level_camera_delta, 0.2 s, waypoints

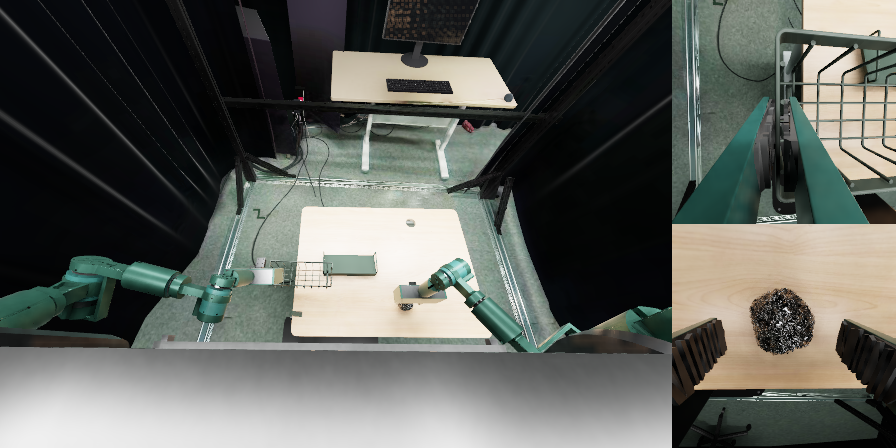R 301 914 166, 1 100 0, 100 -1 0, 79. L -220 803 238, 9 94 33, 100 -9 -2, 6. Base. Camera 987, 2 88 48, 100 -2 0

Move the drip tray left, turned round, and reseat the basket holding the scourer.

R498507501500500500501 L500500500500500500494
